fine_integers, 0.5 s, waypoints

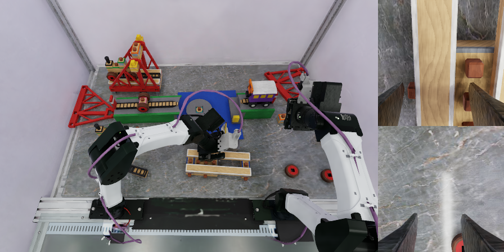R 268 -332 201, 64 -4 -76, -7 -100 0, 37. L 209 -56 53, -4 -50 -86, -100 7 0, 55. Camera -110 4 850, 49 3 -87, 1 -100 -3
26779,-33219,20140,29304,-973,10708,3710,20877,-5630,5309,18479,-19852,4990,5464

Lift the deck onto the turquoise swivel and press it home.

26751,-33275,20068,29370,-901,10589,3693,21005,-5634,5291,18409,-19996,4957,1788
